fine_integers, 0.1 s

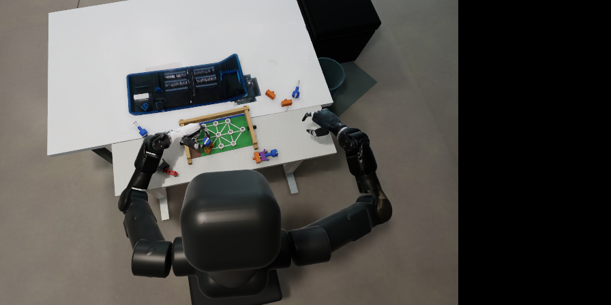R 439 -335 156, 7 58 -81, 92 28 28, 36, tips -33 85 168, -36 142 179, -33 94 115, -52 95 113, -70 99 108. L 423 66 104, -40 -74 -54, 88 -48 2, 30, tips 3 88 165, 5 142 177, 14 99 112, 32 102 111, 50 107 111. Camera 25 -5 1151, 31 -2 -95, -8 -100 -1
43941,-33482,15553,-15486,-22685,-7864,3575,-3325,8525,16791,-3629,14209,17922,-3314,9360,11516,-5198,9489,11279,-7019,9856,10841,42335,6565,10420,20596,12044,-11167,3032,325,8798,16451,535,14152,17682,1356,9928,11152,3207,10232,11083,4953,10709,11051

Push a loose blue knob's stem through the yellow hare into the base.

44113,-30410,17003,-14803,-22425,-7800,4145,-3319,8598,16775,-3628,14184,17919,-3314,9360,11516,-5197,9489,11279,-7017,9857,10837,42333,6566,10420,20596,12044,-11167,32,328,8788,16453,536,14143,17680,1356,9928,11152,3207,10232,11083,4953,10709,11051
